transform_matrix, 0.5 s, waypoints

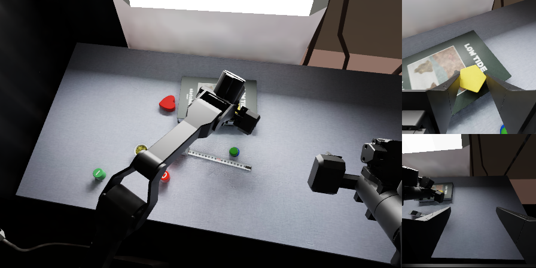R 354 -249 283, 75 0 -66, 0 -100 -1, 86. L 570 -24 57, 60 -27 -76, -41 -91 -1, 42. Camera 149 6 745, 42 7 -90, 16 -99 0
right matrix: 0.656 0.000 0.754 0.354 -0.005 -1.000 0.004 -0.249 0.754 -0.006 -0.656 0.283; gripper: 0.086
left matrix: 0.688 -0.414 0.596 0.570 -0.317 -0.910 -0.267 -0.024 0.653 -0.006 -0.757 0.057; gripper: 0.042

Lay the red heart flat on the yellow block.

right matrix: 0.656 -0.002 0.755 0.354 -0.005 -1.000 0.002 -0.250 0.755 -0.006 -0.656 0.283
left matrix: 0.688 -0.418 0.593 0.570 -0.321 -0.908 -0.268 -0.024 0.651 -0.006 -0.759 0.055; gripper: 0.062
